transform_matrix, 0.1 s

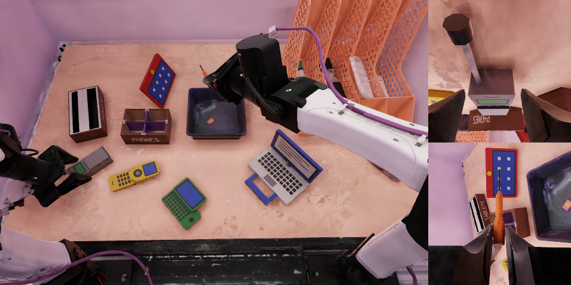R 408 15 216, 78 41 -48, -16 -62 -77, 13. L 260 381 24, 16 -20 -97, 77 63 0, 71. Camera -24 18 701, 48 -1 -88, -1 -100 0
right matrix: 0.608 -0.156 0.779 0.408 -0.676 -0.615 0.405 0.015 0.416 -0.773 -0.479 0.216; gripper: 0.013
left matrix: -0.615 0.773 0.156 0.260 0.747 0.634 -0.198 0.381 -0.252 -0.005 -0.968 0.024; gripper: 0.071

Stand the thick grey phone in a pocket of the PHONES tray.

right gripper: 0.000
left matrix: -0.617 0.770 0.164 0.263 0.742 0.638 -0.207 0.379 -0.264 -0.006 -0.964 0.017; gripper: 0.072
